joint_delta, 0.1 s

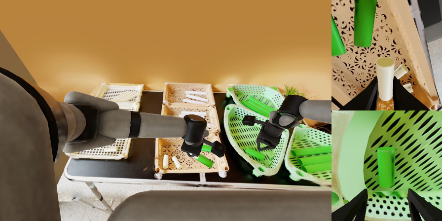R joints -49 55 -71 -83 24 43 -36, 443 -344 88, 0 1 -100, 80 -59 -1, 51. L joints -47 16 -84 -97 -22 52 -60, 397 -42 91, 0 -1 -100, -91 41 -1, 18. Torso joints 635. Base. Camera 64 60 677, 70 0 -72, 0 -100 0

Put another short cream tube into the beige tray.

R500500500500500500500501 L510497499514496500500495
